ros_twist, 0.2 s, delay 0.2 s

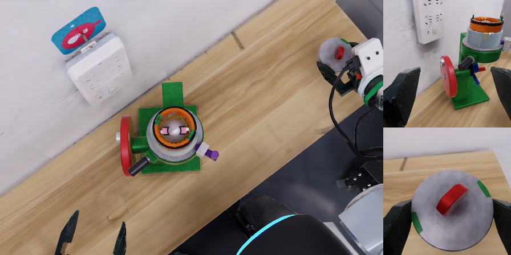R 235 -381 99, 88 -4 -47, -7 -100 -5, 71. L 226 167 244, 62 -78 -5, -78 -62 0, 70. Camera 127 59 1050, 17 -12 -98, -60 -80 0

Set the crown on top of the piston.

right_twist: {linear: {x: 0.083, y: 0.057, z: 0.062}, angular: {x: 0.00, y: -0.23, z: 0.43}}
right_gripper: {position: 0.059}
left_twist: {linear: {x: 0.000, y: 0.000, z: 0.000}, angular: {x: 0.00, y: 0.00, z: 0.00}}
left_gripper: {position: 0.070}
